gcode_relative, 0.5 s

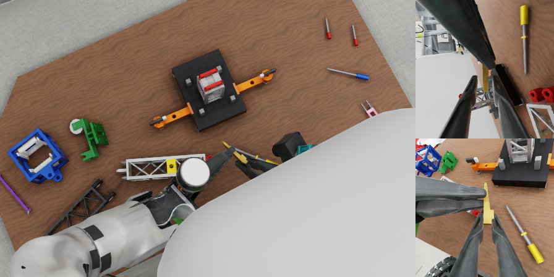R 209 -47 91, 75 43 -50, 26 -89 -38, 9. L 224 -24 92, 25 -89 -37, -15 34 -93, 18. Camera 151 45 817, 15 -8 -99, -45 -89 0

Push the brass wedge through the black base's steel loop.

T1 G91 G1 X0.0 Y0.0 Z0.0 A0.0 B0.0 C0.0 S0.0
T2 G91 G1 X1.6 Y-6.9 Z-2.6 A-0.1 B-0.1 C0.0 S18.9
